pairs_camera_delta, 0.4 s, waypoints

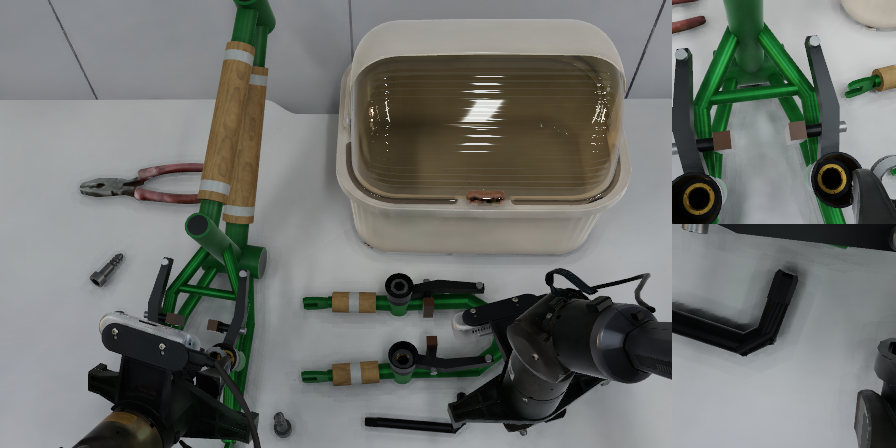R 198 208 809, 6 54 84, 96 -25 9, 12. L -127 141 745, 32 -30 90, 94 22 -26, 23. Camera 852, -5 -54 -84

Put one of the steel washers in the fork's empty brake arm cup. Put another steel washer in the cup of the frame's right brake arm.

R: position x=+0 y=+0 z=+0 grip=-12 | L: position x=-5 y=+23 z=+19 rotation rx=-2.9 ry=-4.2 rz=+2.6 grip=-23
